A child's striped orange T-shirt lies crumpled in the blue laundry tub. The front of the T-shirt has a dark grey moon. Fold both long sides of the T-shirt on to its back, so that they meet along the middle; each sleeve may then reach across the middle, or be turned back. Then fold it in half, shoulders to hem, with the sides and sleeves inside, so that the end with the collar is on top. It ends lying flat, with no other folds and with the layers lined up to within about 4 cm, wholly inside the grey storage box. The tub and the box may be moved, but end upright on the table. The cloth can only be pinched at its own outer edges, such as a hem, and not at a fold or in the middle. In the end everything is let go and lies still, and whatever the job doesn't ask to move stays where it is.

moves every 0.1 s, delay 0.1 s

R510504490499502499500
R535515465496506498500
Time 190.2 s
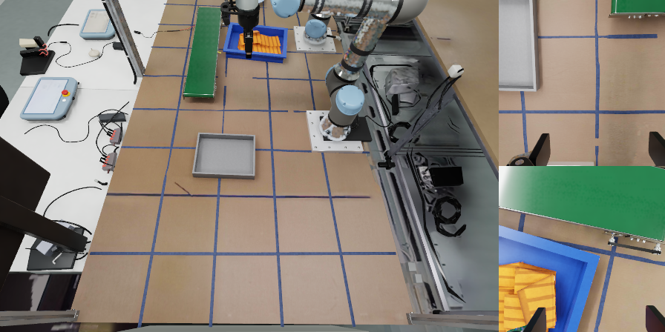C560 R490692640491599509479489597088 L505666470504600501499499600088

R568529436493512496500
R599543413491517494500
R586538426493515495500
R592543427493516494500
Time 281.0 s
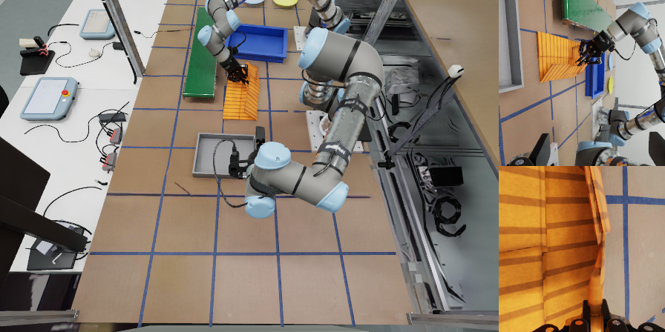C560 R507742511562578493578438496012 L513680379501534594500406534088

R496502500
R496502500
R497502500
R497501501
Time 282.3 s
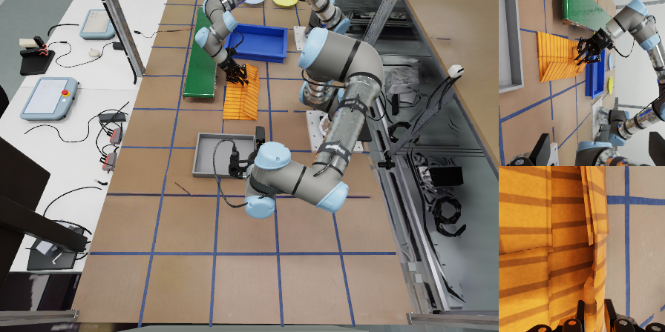C560 R505742512565576492576435497037 L513680379501534594500406534088

R480475502
R482478503
R487484502
R492491502
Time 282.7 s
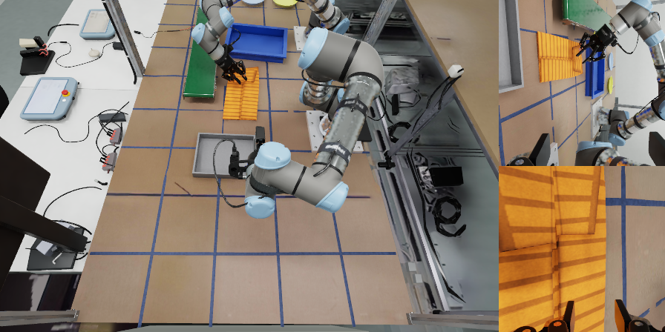C560 R501737512565576492576435497040 L513680379501534594500406534088

R496496501
R499498501
hold
hold
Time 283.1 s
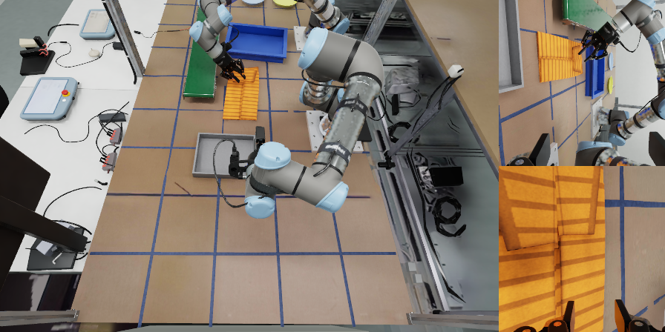C560 R500736512565576492576435497040 L513680379501534594500406534088

hold
R499496502499501501500
R496486509497502502500
R492470519494503504500
R489450532489505506500
R488432546485507509500
R490418559482509512500
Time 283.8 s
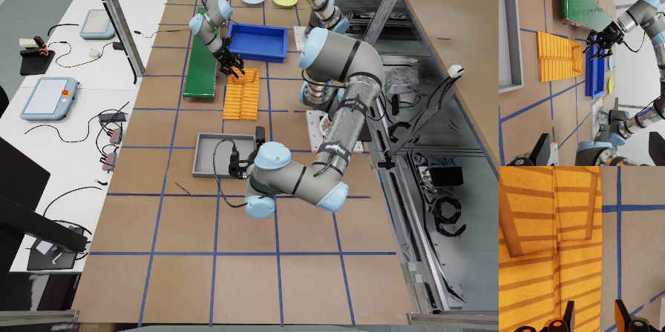C560 R498728518562577486578437498040 L513680379501534594500406534088

R495408570480510516500
R503403577478511519500
R512403582478511522500
R522407582478511524500
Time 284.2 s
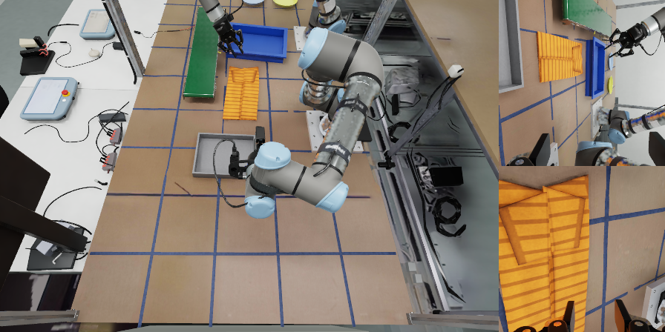C560 R497706535549581467585448501040 L513680379501534594500406534088

R531416579479511526500
R538427573481511528500
R543439565483510528500
R544452556486509528500
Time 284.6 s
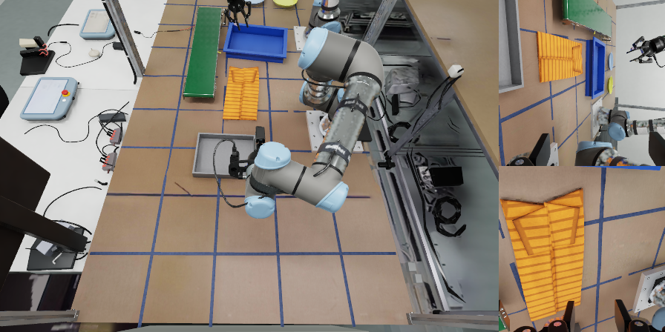C560 R504686554528582449595468500040 L513680379501534594500406534088

R543464546489508526500
R538475537491507523500
R532484527493505519500
R523490519495504514500
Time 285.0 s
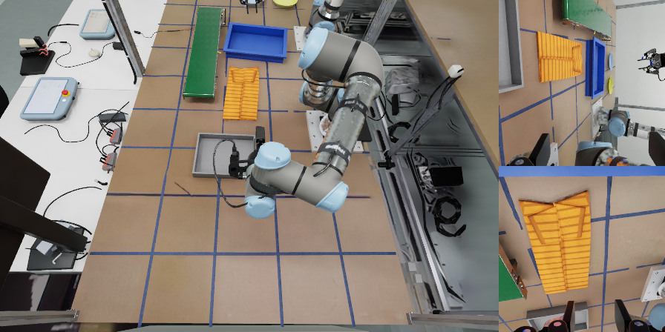C560 R514677565507580440599488496040 L513680379501534594500406534088

R515495511497502509500
R509497506499501506500
R504498502499501503500
R502499501
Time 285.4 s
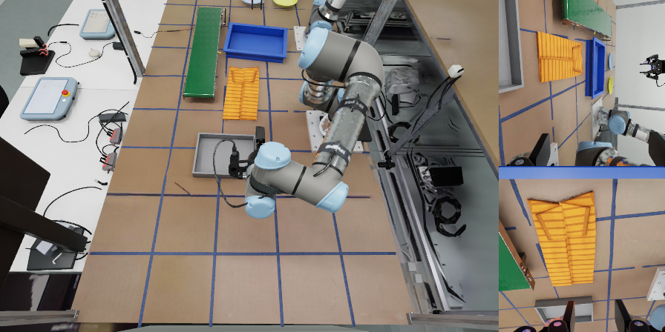C560 R517676568500579439600495494040 L513680379501534594500406534088

hold
hold
hold
hold
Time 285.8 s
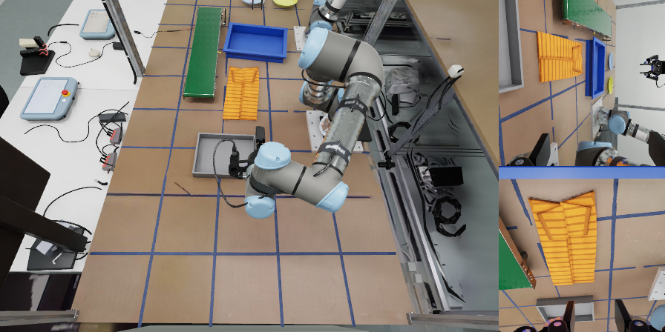C560 R517676568500579438600496494040 L513680379501534594500406534088

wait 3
L499501501
L498506503498501499500
L496514507496503498500
L493524512493505497500
L491534517489507495500
L488543522485509494500
